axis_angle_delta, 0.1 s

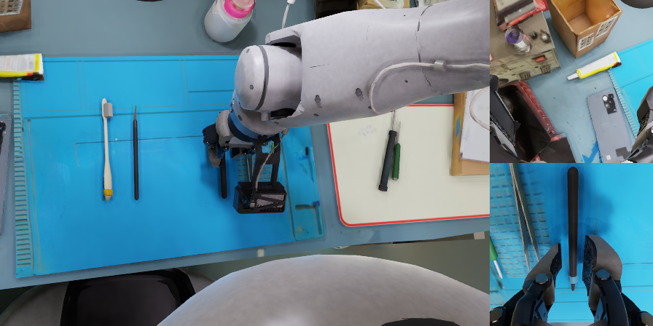R 294 -74 18, -17 0 -99, 0 100 0, 21. L 356 336 219, 78 -24 -58, -29 -96 -1, 121. Camera 141 191 852, 15 -33 -93, -6 -94 33

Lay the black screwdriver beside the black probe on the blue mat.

right position: -0.1 0.2 0.0; rotation: 0.21 0.74 0.63 0.1; gripper: 2.2
